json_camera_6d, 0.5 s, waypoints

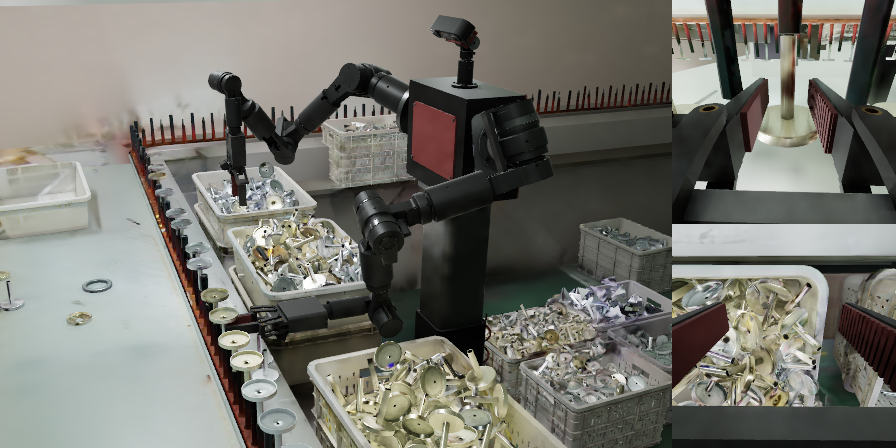R -296 -69 2262, 2 93 36, -34 -33 88, 86. L -238 228 1644, -94 11 -33, 35 32 -88, 35. Camera 935, 0 -94 -34
{"right": {"position": [-0.296, -0.069, 2.262], "rotation": [-0.941, 0.136, -0.309, -0.337, -0.335, 0.880], "gripper": 0.086}, "left": {"position": [-0.238, 0.228, 1.644], "rotation": [-0.011, 0.940, 0.340, 0.349, 0.323, -0.880], "gripper": 0.035}}

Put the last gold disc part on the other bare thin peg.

{"right": {"position": [-0.296, -0.069, 2.262], "rotation": [-0.942, 0.135, -0.308, -0.336, -0.336, 0.880], "gripper": 0.086}, "left": {"position": [-0.217, 0.222, 1.651], "rotation": [-0.007, 0.938, 0.346, 0.349, 0.326, -0.879], "gripper": 0.035}}
